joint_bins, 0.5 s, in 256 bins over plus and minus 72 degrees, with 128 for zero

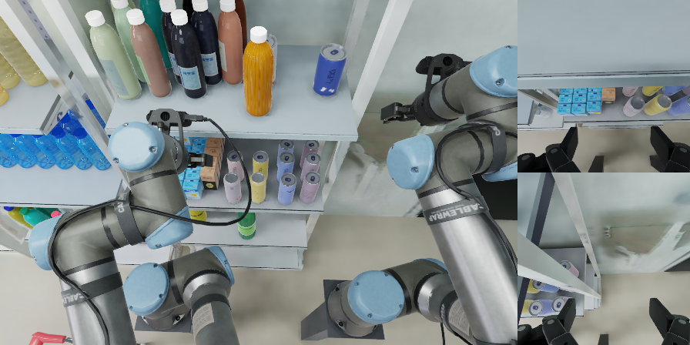R joints -74 -54 -111 -78 84 16, 373 -341 426, 49 1 -87, -2 -100 -2, 88. L joints -68 -34 -125 -84 80 20, 275 196 363, 51 0 -86, -1 -100 0, 87. Camera -139 4 983, 53 1 -85, 3 -100 1

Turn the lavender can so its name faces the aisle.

128 128 128 128 128 128 255 58 106 107 179 166 69 254
